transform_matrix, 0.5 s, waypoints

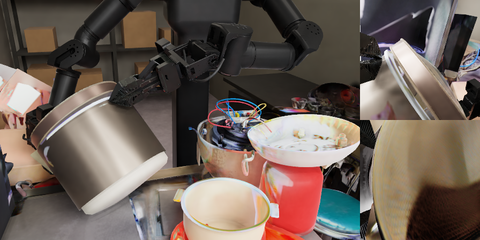R 330 -408 80, 69 70 -17, 71 -70 1, 95. L 420 -307 312, 21 -90 -37, -32 29 -90, 0. Camera 1135 -258 546, -91 14 -38, 15 99 0
right matrix: 0.116 0.713 0.692 0.330 0.129 -0.702 0.701 -0.408 0.985 0.008 -0.173 0.080; gripper: 0.095
left matrix: -0.921 -0.324 0.215 0.420 -0.314 0.294 -0.903 -0.307 0.230 -0.899 -0.372 0.312; gripper: 0.000

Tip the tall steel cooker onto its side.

right matrix: 0.174 0.715 0.677 0.292 0.195 -0.699 0.689 -0.450 0.965 0.012 -0.261 0.071; gripper: 0.094
left matrix: -0.930 -0.303 0.209 0.393 -0.296 0.278 -0.914 -0.335 0.219 -0.912 -0.348 0.295
